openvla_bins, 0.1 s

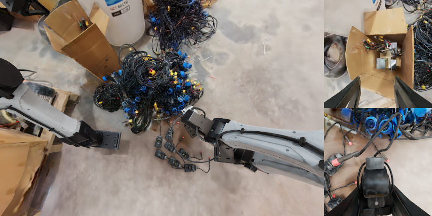R 152 83 595, -11 1 99, 83 -55 9, 41. L -420 -353 385, 19 -30 94, 68 73 9, 50. Camera 738, -4 -23 -97

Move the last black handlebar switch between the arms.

123 138 128 128 127 125 0 128 128 128 128 128 128 130
